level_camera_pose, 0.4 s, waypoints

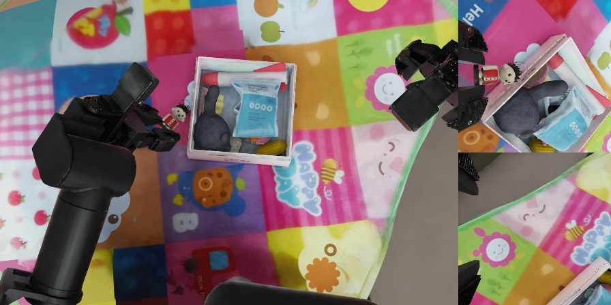R 331 939 303, 1 100 2, -65 -1 76, 82. L -124 1066 289, 45 86 25, 66 -13 -74, 28. Camera 1133, 0 98 22, 100 0 0
R583735326501600502435499576082 L469766322545586525566487426028

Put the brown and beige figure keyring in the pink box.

L477751322540589522549500413000
